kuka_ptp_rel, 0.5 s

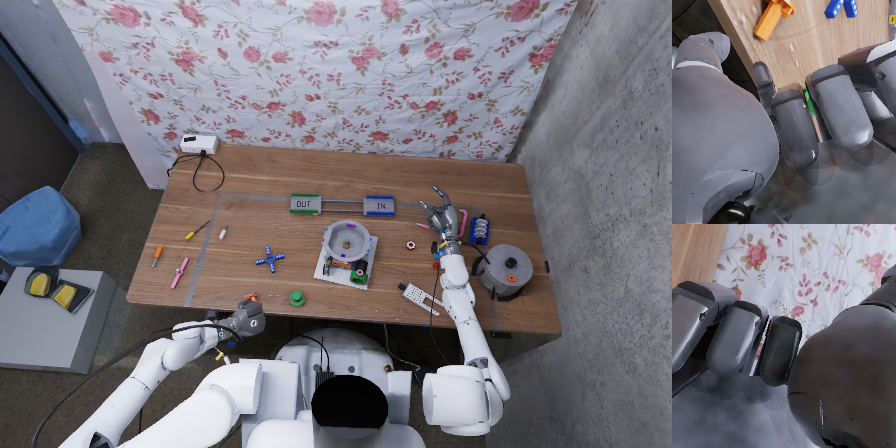R joints -53 -33 -14 -83 35 18 -4, 658 -262 201, 56 83 8, -80 51 31, 94, tips -72 -111 227, -73 -228 226, -21 -142 134, -1 -145 130, 17 -145 120. L joints 127 54 -35 -135 108 -27 20, 272 293 42, 62 34 -70, 48 -88 0, 27, tips -75 150 215, -76 187 216, -35 150 115, -15 151 116, 7 157 113. Camera -93 26 1264, 51 0 -86, 5 -100 2

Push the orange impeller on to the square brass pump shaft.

L: PTP_REL {A1 -7.22, A2 2.60, A3 7.48, A4 1.67, A5 -2.34, A6 2.27, A7 -7.03}
L: GRIP(28.1)
